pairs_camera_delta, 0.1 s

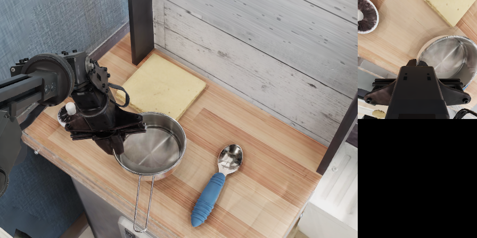R -86 34 659, 18 55 82, 98 -11 -14, 5. Camera 620, 0 -55 -83

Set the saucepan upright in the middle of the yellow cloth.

position x=-1 y=+0 z=+2 grip=-5
